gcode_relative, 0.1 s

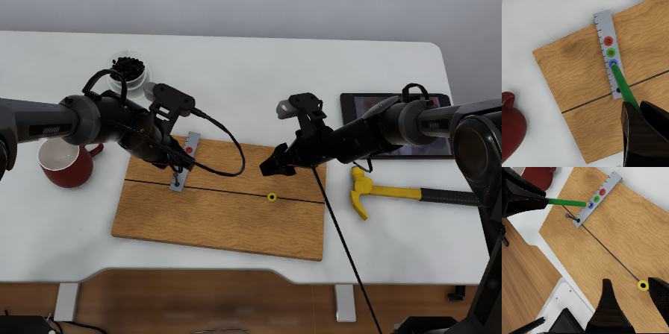R 325 -84 134, 1 64 -76, 50 -66 -56, 44. L 339 115 133, 18 -10 -98, -47 -88 0, 9. Camera -10 -8 844, 42 -4 -91, -1 -100 4

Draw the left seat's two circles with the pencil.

T1 G91 G1 X0.0 Y0.0 Z0.0 A0.0 B0.0 C0.0 S44.8
T2 G91 G1 X-2.3 Y6.7 Z-0.2 A-0.1 B-0.2 C0.7 S0.0
